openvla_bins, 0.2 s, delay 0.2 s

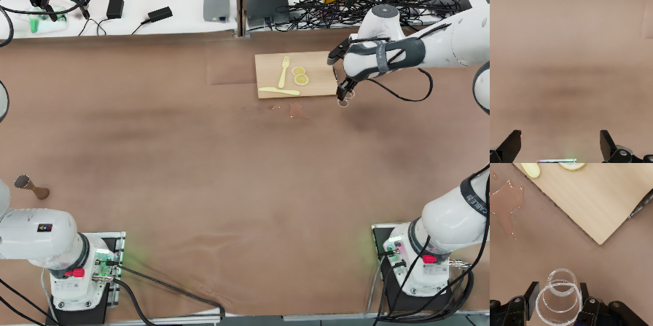R 371 -256 1145, -2 43 90, 70 -64 32, 48. L -480 -399 867, 6 58 81, 100 -7 -3, 85. Camera 1036, -1 -44 -90

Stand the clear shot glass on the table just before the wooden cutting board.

125 132 137 128 128 128 21 128 128 128 128 128 128 255
